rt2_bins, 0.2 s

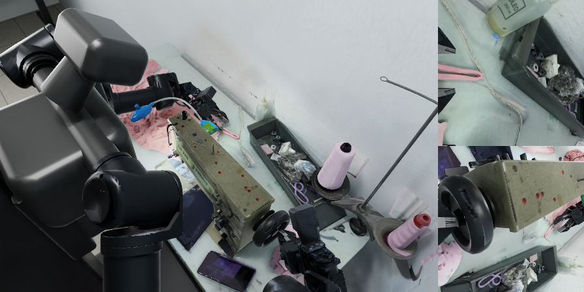R 275 -363 240, 25 66 -71, 94 -35 1, 0. L 502 162 42, 38 -68 -63, -92 -37 -16, 40. Camera -43 -500 1012, 38 48 -79, 78 -62 0

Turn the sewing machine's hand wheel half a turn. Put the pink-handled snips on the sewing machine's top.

0 128 135 128 128 128 128 255 132 119 119 128 128 128 158
